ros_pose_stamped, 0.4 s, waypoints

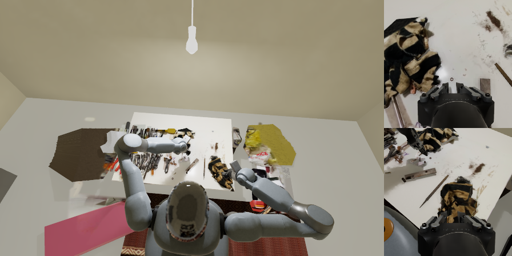R 377 -210 135, 40 30 -87, 59 -81 0, 24. L 548 54 40, 29 -18 -94, -53 -85 0, 18. Camera -120 -14 1376, 56 3 -83, 8 -100 1
right_pose: {position: {x: 0.3765, y: -0.2097, z: 0.1350}, orientation: {x: -0.918, y: -0.301, z: -0.244, w: 0.082}}
right_gripper: {position: 0.0239}
left_pose: {position: {x: 0.5480, y: 0.0538, z: 0.0398}, orientation: {x: 0.946, y: -0.274, z: 0.165, w: 0.046}}
left_gripper: {position: 0.0182}

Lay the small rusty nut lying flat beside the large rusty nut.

right_pose: {position: {x: 0.3764, y: -0.2095, z: 0.1350}, orientation: {x: -0.921, y: -0.294, z: -0.241, w: 0.080}}
right_gripper: {position: 0.0244}
left_pose: {position: {x: 0.5591, y: 0.0490, z: 0.0147}, orientation: {x: 0.931, y: -0.322, z: 0.164, w: 0.054}}
left_gripper: {position: 0.0178}
